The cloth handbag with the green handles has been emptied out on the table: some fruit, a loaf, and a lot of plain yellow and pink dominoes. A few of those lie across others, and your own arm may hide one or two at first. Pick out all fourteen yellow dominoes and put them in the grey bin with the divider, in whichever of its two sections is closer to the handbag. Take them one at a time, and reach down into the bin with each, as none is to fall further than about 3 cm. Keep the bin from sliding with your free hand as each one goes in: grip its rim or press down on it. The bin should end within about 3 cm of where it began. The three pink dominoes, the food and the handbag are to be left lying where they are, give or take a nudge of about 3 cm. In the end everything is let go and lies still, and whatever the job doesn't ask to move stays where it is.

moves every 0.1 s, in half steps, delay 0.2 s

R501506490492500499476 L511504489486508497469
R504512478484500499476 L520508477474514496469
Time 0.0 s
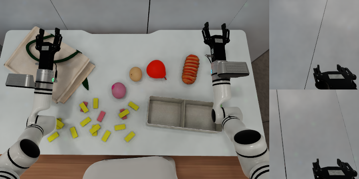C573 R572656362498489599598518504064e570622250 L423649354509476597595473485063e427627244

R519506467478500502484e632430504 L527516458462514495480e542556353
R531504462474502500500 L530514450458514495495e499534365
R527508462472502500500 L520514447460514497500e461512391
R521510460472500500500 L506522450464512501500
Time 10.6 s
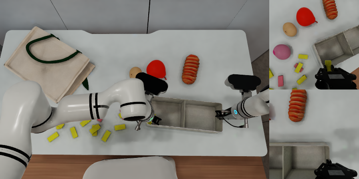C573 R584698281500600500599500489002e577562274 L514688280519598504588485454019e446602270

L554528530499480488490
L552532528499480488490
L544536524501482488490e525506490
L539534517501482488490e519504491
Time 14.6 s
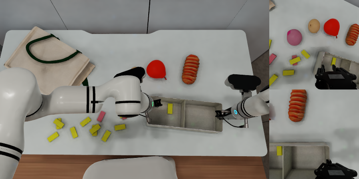C573 R584698281500600500599500489002e577562274 L514686291523596515594474522032e444592274

L445532514489468507500e483526493
L455548512489470507500e495536488
L467554507489470507500
L476548504489472507500
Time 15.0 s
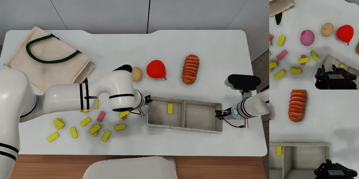C573 R584698281500600500599500489002e577562274 L505690294516598514589479540032e441594274

L488528499492482503500
L492524495492482503500
L490526499492476505500
L494520498494482504500
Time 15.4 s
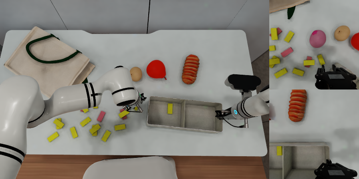C573 R584698281500600500599500489002e577562274 L500698296510599510582486556032e443598272

L498516496494482504500
L496516498492480503500
L498514496494482504500
L500514496494482504500
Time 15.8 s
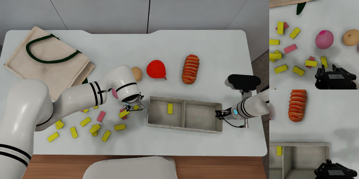C573 R584698281500600500599500489002e577562274 L497702296505600506571492570032e448600271

L500514496492480505500
L500512496494482504500
L504510494494488502500
L504512494494490502500
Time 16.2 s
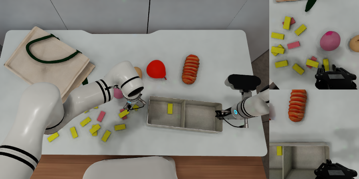C573 R584698281500600500599500489002e577562274 L496705297501600503562497578032e453601269

L504508494498494502500
L507502492
L504500496
hold
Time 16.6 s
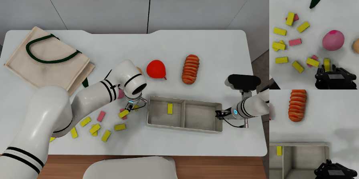C573 R584698281500600500599500489002e577562274 L496706296500600501557500582032e457602268

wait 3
L500508498
L500514498
L500512498
L500512498
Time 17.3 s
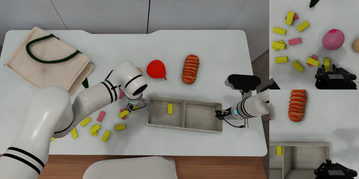C573 R584698281500600500599500489002e577562274 L497707296500600501557500582032e457602267

L500514500
L500516498
L502510498
L504504498
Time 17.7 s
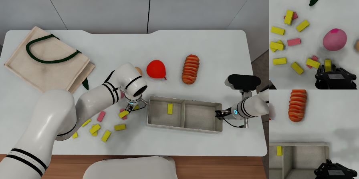C573 R584698281500600500599500489002e577562274 L496710296499600501558500582032e459603266

hold
L504498498
hold
hold
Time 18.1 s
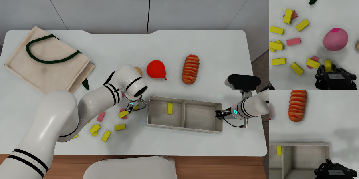C573 R584698281500600500599500489002e577562274 L497711296499600501558500582032e460604266

hold
hold
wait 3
L500500500500502500468
L500500500500502500468
